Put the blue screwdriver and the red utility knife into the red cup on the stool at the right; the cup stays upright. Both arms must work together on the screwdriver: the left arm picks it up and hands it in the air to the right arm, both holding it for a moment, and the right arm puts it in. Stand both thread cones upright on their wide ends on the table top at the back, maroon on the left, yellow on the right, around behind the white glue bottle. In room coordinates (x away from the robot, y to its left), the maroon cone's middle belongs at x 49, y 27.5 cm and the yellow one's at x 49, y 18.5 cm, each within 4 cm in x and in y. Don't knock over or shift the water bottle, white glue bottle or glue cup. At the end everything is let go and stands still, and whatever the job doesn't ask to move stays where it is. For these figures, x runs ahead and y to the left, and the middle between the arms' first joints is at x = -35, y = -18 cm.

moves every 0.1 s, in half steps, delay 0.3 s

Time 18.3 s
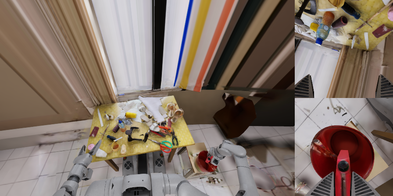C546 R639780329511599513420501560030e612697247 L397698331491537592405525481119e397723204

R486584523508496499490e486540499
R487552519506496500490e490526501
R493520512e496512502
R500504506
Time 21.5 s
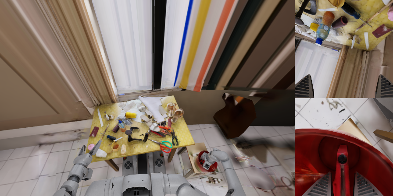C546 R636815331511598515419500559042e608711247 L397698331491537592405525481119e397723204

R498472496
R498470496
R498470496
R498470494
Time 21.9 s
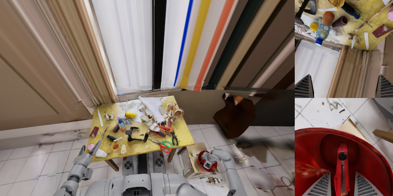C546 R636811331511598515419500559042e608710247 L397698331491537592405525481119e397723204

R498470494
R498476496
R500476496
R500472496
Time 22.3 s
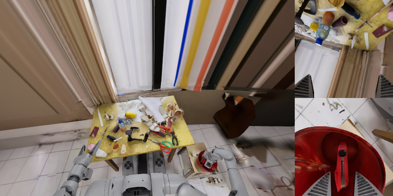C546 R636804331511598515420500559042e609708246 L397698331491537592405525481119e397723204

R498470496
R498470496
R500470496
R500470496
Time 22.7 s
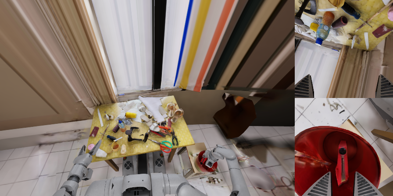C546 R636799331511598515420500559042e609706246 L397698331491537592405525481119e397723204

R498474498
R498474498
R500472498
R500470498
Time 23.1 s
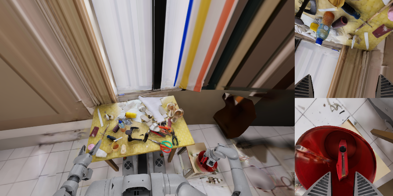C546 R636793331511598515420499560042e610704246 L397698331491537592405525481119e397723204

R498470498
R498470496
R498470496
R500474498
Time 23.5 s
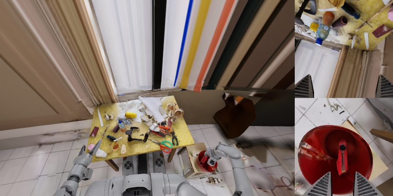C546 R636787331510598515420499560042e611702246 L397698331491537592405525481119e397723204

R500474498
R500470498
R500470496
R500470496
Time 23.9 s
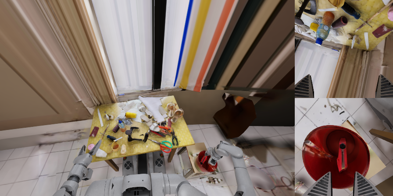C546 R636782331510598515420499559042e611700246 L397698331491537592405525481119e397723204

R500470498
R500470498
R502476496
R502488496
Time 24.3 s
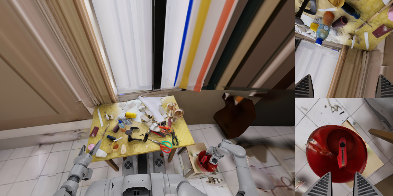C546 R636776331510598515420499560042e612697246 L397698331491537592405525481119e397723204

R500494498
R500496500
R500496500
R500496500
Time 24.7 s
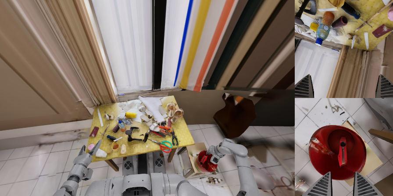C546 R636773331510598515420500559042e612695246 L397698331491537592405525481119e397723204

R500496500
hold
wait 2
L502496502500502498500e494498504
L505488508502508496500e477494512
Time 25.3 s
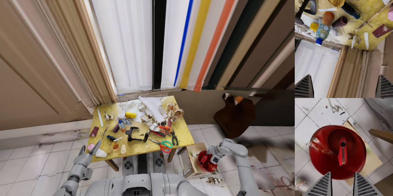C546 R636772331511598515419500559042e612695246 L397698331491537592405525481119e396723204

L511476519503516492500e454488525
L514468527501522488500e431478537
L517468537499526486500e418468552
L519472547495530486500e409460566
L516482559489532485500e406446578
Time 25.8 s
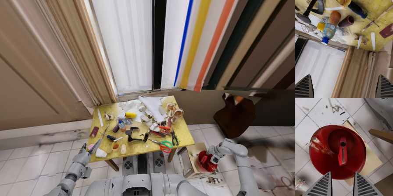C546 R636772331511598515419500559042e612695246 L399696333498537593405529486119e392722206

L513498569481530487500e410432588
L515516575475526488500e419422597
L511536579470520494500e433416600
L500554580466516500500e447410599
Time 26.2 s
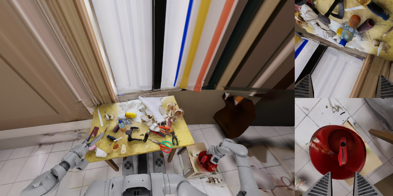C546 R636772331511598515419500559042e612695246 L403692345526542587410543506119e372712221

L489570573462510503500e461406598
L476576564463504508500e478410589
L466576554465500512500e489416577
L459570541469496514500e497426568
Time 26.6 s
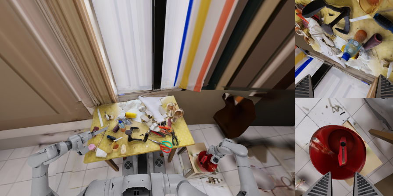C546 R636772331511598515419500559042e612695246 L406703361540559570414551506119e360695241

L456556529477494514500e504440552
L461540519483494511500e506456536
L475526508489498507500e504472522
L490506503e501488510
